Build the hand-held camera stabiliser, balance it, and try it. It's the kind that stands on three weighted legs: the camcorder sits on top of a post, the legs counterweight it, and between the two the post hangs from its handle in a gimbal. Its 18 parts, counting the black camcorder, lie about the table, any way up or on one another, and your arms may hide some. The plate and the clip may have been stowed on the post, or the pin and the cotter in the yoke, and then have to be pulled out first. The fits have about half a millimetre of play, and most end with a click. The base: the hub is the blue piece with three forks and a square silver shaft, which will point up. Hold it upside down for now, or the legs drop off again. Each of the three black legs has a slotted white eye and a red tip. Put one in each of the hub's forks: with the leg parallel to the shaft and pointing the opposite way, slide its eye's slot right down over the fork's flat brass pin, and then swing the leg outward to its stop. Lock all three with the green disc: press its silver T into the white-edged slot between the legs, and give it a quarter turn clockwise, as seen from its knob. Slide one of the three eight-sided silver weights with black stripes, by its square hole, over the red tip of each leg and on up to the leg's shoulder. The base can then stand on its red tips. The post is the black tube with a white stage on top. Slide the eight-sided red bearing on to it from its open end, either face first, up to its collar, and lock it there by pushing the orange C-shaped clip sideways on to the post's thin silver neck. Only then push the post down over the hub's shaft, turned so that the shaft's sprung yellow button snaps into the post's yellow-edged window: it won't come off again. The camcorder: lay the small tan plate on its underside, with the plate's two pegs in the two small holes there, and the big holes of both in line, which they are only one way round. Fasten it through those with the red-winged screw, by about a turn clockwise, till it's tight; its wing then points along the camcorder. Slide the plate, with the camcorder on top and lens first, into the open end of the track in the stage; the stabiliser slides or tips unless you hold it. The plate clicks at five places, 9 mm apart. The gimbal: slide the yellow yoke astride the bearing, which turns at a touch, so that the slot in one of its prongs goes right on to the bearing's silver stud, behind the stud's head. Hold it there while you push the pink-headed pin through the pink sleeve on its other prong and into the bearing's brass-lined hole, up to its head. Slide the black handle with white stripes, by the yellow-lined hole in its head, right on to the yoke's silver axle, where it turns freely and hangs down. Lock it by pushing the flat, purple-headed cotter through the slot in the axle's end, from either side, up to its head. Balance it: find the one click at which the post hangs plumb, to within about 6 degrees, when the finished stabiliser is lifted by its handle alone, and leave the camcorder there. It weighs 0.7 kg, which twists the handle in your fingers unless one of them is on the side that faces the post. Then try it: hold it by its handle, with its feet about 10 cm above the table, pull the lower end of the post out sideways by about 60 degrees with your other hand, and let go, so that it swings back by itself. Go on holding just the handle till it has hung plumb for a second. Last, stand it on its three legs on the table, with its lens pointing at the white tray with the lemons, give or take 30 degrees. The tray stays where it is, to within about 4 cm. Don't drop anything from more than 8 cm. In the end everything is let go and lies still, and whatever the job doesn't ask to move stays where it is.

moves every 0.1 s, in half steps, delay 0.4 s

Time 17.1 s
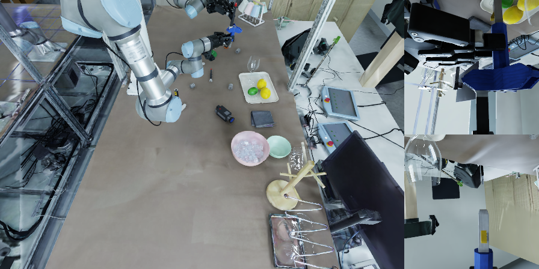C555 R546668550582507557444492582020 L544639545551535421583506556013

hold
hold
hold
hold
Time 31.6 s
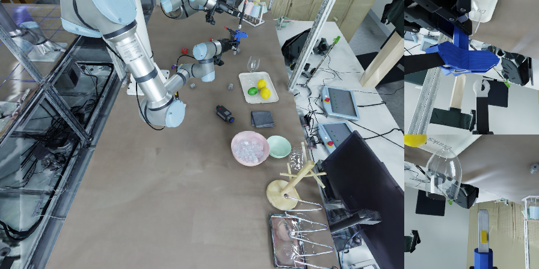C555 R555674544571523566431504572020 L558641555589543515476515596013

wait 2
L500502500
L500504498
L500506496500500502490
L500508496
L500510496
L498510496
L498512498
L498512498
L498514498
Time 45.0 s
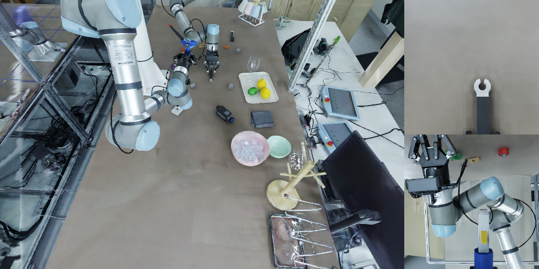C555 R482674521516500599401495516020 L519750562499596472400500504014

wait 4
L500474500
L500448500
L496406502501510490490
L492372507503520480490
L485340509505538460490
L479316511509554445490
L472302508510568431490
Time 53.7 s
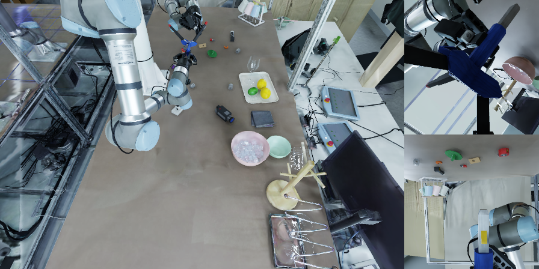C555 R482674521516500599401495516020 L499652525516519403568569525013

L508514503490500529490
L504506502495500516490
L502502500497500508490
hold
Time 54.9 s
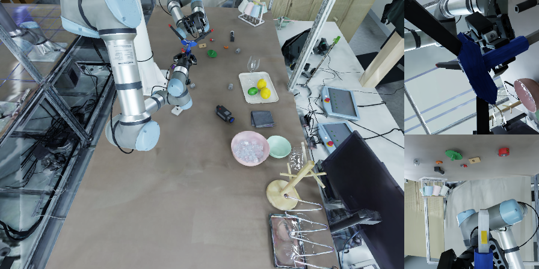C555 R482674521516500599401495516020 L502656526511511401539591515028

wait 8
L497498520
L497496542
L495498572502500502500
L494500597504498504500
L503520614515490513500
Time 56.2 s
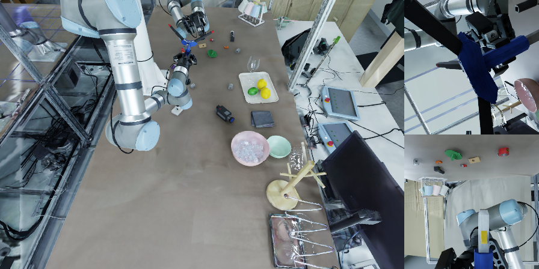C555 R482674521516500599401495516020 L502656527511511401539591515028

L514540623527482522500
R521506491500502500490 L528572630542470535500
R541510479 L541594636555462545500
R568518464500506498490 L549614641563454552500
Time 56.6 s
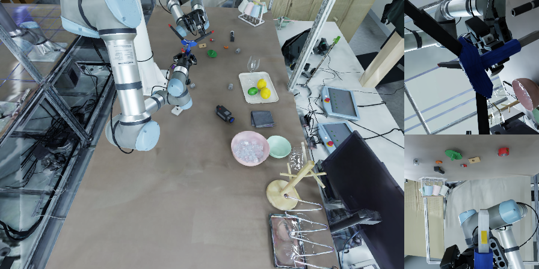C555 R482674521516500599401495516020 L501656536511513401538591516028

R589522450502506496490 L554624647568450558500
R606526439502506496490 L554630651572448560500
R618528432502508494490 L554632655572446560500
R624528428502508494490 L552632657572446560500
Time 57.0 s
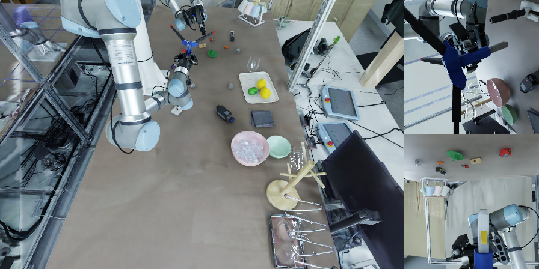C555 R485675520517500599402495517020 L505665551520533408521591537028

R626530428502508494490 L552632659572446560500
R626530428502508494490 L550630659572446560500
R626530428502506496490 L550628661572446561500
R614526435502506496490 L550626661572446561500
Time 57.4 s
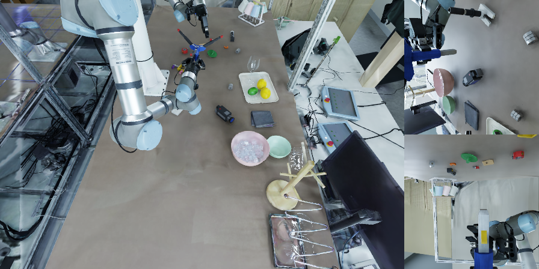C555 R497678512520500598402497520020 L512681569526564427489577563028

R602522439502506496490 L548624659572446561500
R573516455 L548624659572446561500
R546510471 L548624659572446560500
R525504482 L546620655570448560500
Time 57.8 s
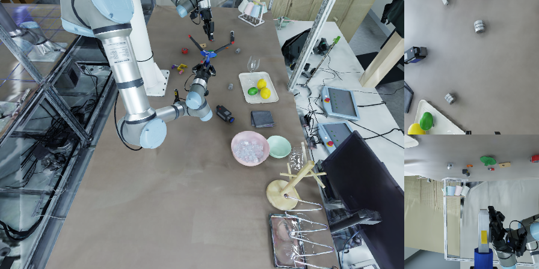C555 R513682504523499597403499523020 L518697588520588456457548577028

R513502491 L546616653570448558500
R506500496 L539604638564454554500
L534590624557458548500
L524562587540470535500
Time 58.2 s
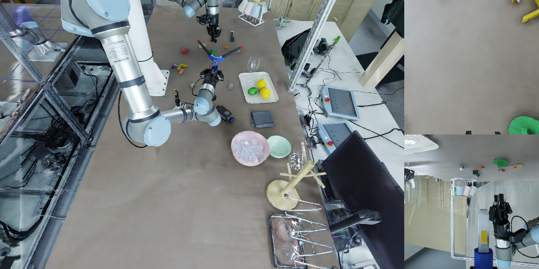C555 R521684499525498597403500525020 L524710605505599484435515574028

L514540555525480522500
L508520530515488513500
L503510514506494506500
L502506506
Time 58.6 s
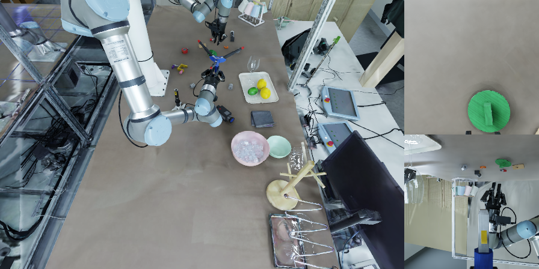C555 R522684498525498597403500525020 L530725623480597512421477557028

L500502504
L500502502
hold
hold
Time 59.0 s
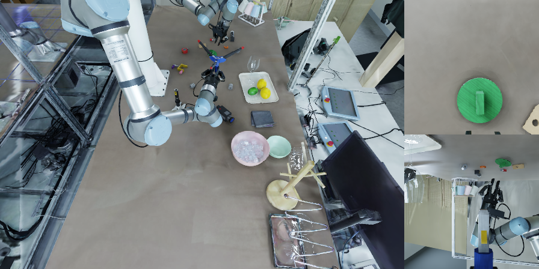C555 R522684498525498597403500525020 L530727627475595517420470552028

hold
L488524493
L475550488500498502500
L463572486
L455586485
L459584491
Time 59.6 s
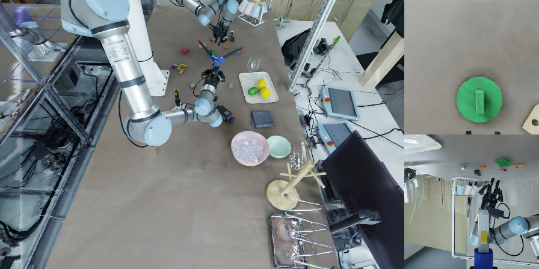C555 R522684498525498597403500525020 L531727627474595516420470552028

L464578496
L472570502
L476564506
L482548505
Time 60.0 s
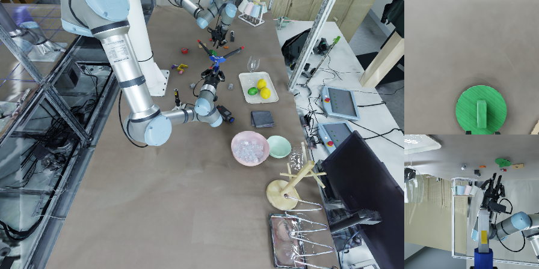C555 R522684498525498597403500525020 L527736625474595516420469551028

L488532505
L492520505
L494510502
L496506502
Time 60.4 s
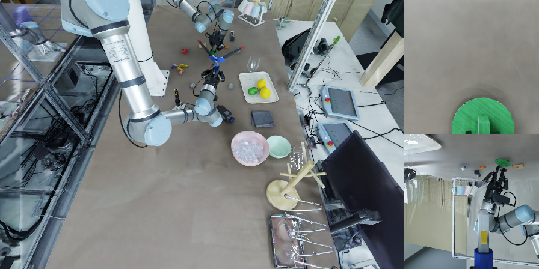C555 R522684498525498597403500525020 L523744625473595516420469551028

L496504502
L496504502
L498502500
hold
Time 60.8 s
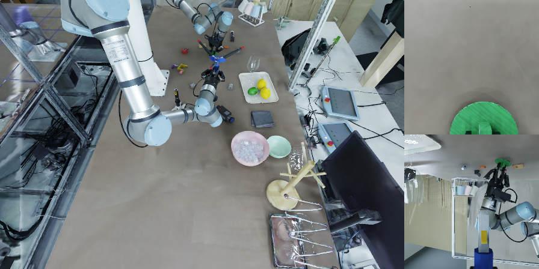C555 R522684498525498597403500525020 L523746626473595516420469551028

hold
hold
hold
L500498500500498502472
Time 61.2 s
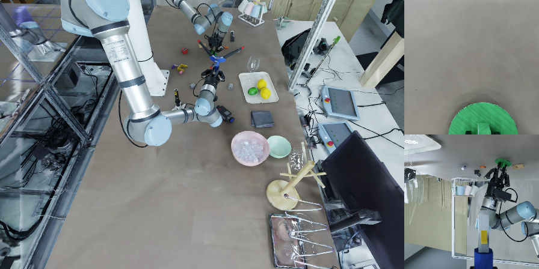C555 R522684498525498597403500525020 L522746626473595517420469551028

L500498500500498502472
L502498500500498500472
L502498498
L502498500500500500479
L502500500500500500488
L502500500500500500488
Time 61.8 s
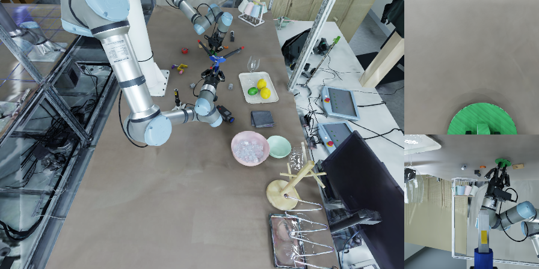C555 R522684498525498597403500525020 L522746626473595517420468550020

L500500500500500500488
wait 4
L500476500
L500452500
L501416486500494498490
L500390472500486498490
L502372442502470494490
L502362412503456492490
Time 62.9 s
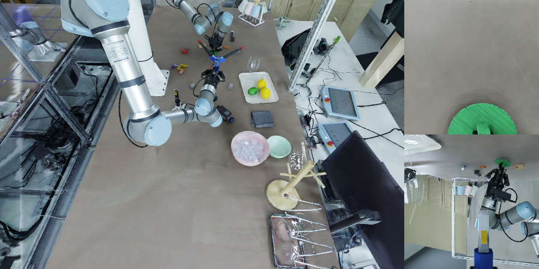C555 R522684498525498597403500525020 L522745626473595517419468550012

L503358384503442490490
L501358364505434488490
L502358352505428486490
L502360344505426486490
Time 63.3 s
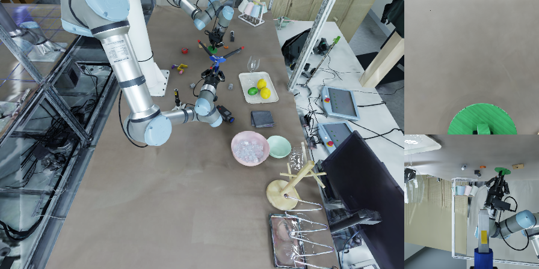C555 R522684498525498597403500525020 L523732622473595515415469543012

L502362340505426486490
L501364336505426486490
L501366334505426486490
L499368332505426488490
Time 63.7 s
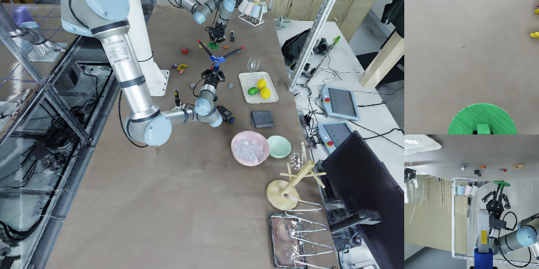C555 R522684498525498597403500525020 L523717608474596510406472521012

L499372328505426488490
L497376326505428488490
L499382322505428488490
L499386322505428488490
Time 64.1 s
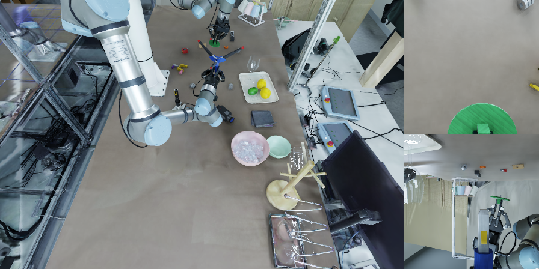C555 R522684498525498597403500525020 L524699586478598505403479486012

L498390318505428486490
L498392316505428486490
L496396314505428486490
L496398312505428488490
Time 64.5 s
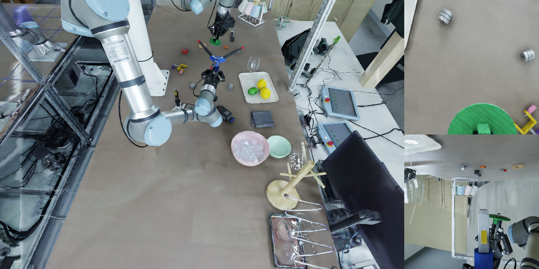C555 R522684498525498597403500525020 L524684564483598501411485457012

L496402312505430488490
L496404310505430488490
L496410314505432488490
L496414318503434488490
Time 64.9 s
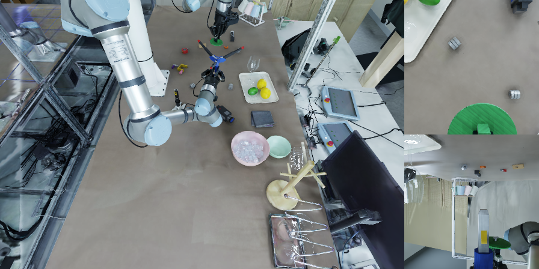C555 R522684498525498597403500525020 L524672542489599499427491432012

L495426336503442490490
L497438356503450492490
L496454380501460492490
L496470400502468494490
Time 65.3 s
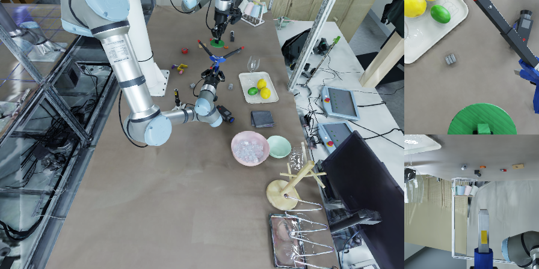C555 R522684498525498597403500525020 L524661520494600499449496414012

L495500428502478496490
L497526450502484498490
L498546470500492498490
L497556482
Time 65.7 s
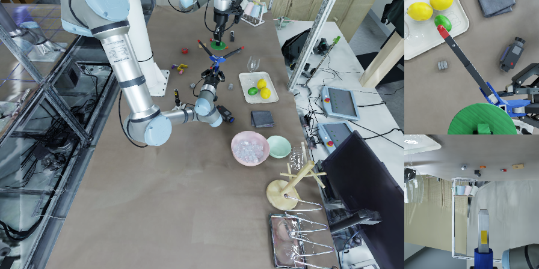C555 R522684498525498597403500525020 L524654505498600499466499406012

L497544490
L498536498
L498522500
L500514500
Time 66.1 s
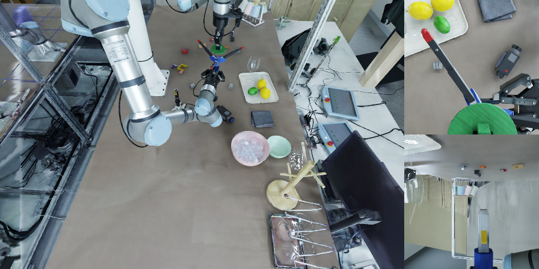C555 R522684498525498597403500525020 L523656497500600499474499404012

L500508500
L500506500
L500504500
hold
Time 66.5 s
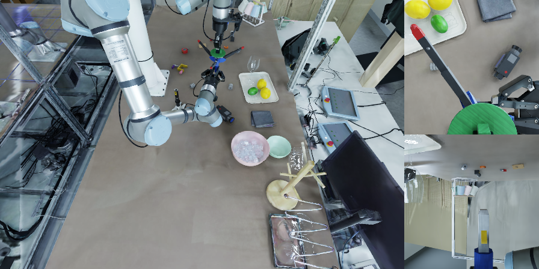C555 R522684498525498597403500525020 L523660497500600499474499404012

hold
hold
hold
hold
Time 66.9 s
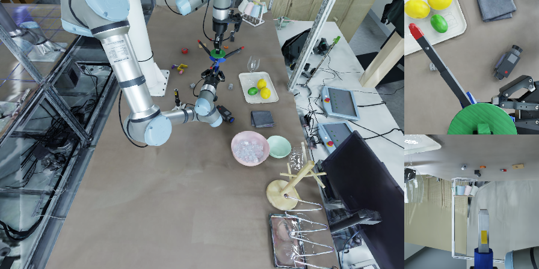C555 R522684498525498597403500525020 L523661497500600499474499403012

L498502500
L498506500500498502490
L496512500
L494516500
L494516500
L496514500
L498512500
L498510498
L500508498
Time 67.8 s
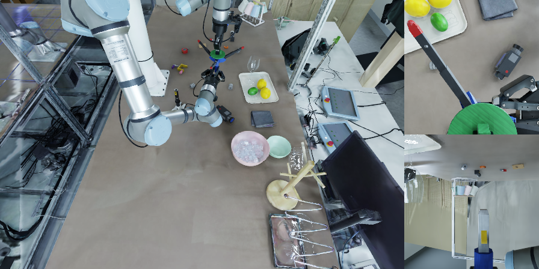C555 R522684498525498597403500525020 L523662497499600499475499403012

L500510500
L500510500
L500510500
L500512500
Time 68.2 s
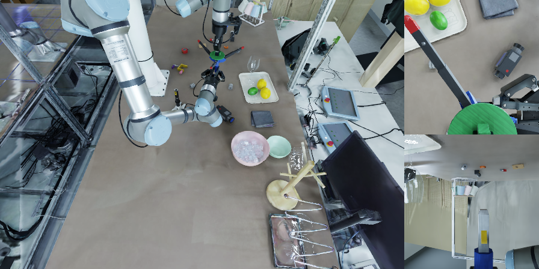C555 R522684498525498597403500525020 L523664497499600499475499403012

L500512500
L500512500
L500512500
L500510500
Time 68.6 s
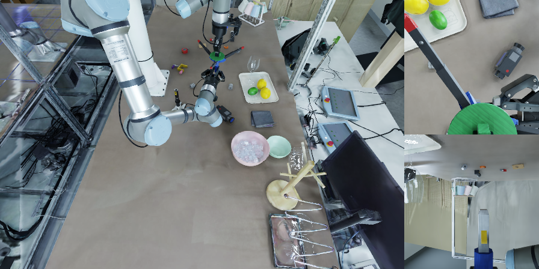C555 R522684498525498597403500525020 L523665497499600499475499403012

L500508500
L500506500
hold
hold
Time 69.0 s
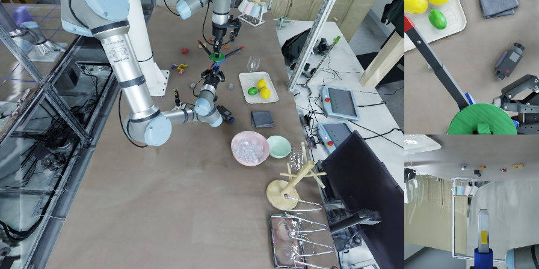C555 R522684498525498597403500525020 L523666497499600499475499403012

hold
hold
hold
L498502502502516500490
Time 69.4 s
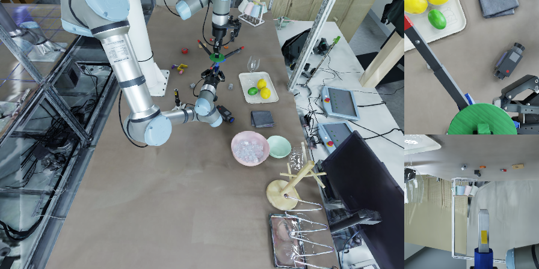C555 R522684498525498597403500525020 L523666497499600499474499403012

L498502502502532500490
L498502502502556500490
L498502502502574502490
L498500500502588502490
L498500500502598502490
L498500500500602502490
L498500500500606502490
L498500500500606502490
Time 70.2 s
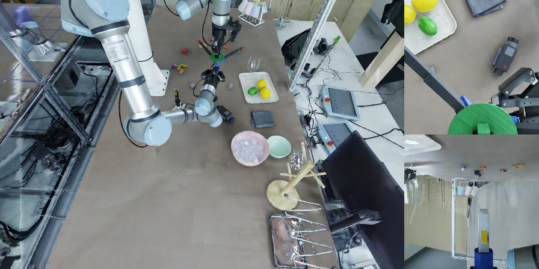C555 R522684498525498597403500525020 L523667497499600500452500412013

L498500500500608502490
L498500500502608502490
L498500500502608500490
L498500500502606500490
